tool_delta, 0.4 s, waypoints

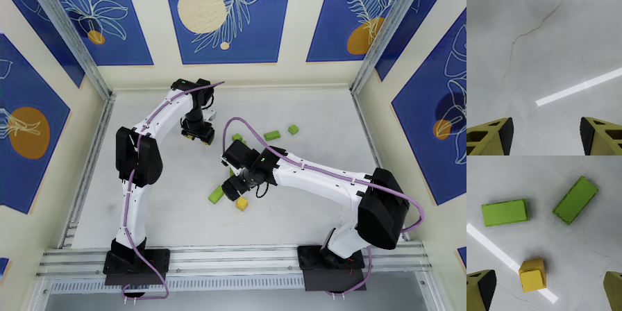R 14 736 332, -24 94 25, 75 1 66, 82. L -134 751 512, 1 100 -1, 92 -1 -40, 50. Camera 851, -1 86 51, 100 1 0

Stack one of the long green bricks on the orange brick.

R512457517502478492501 L497493490501499501501
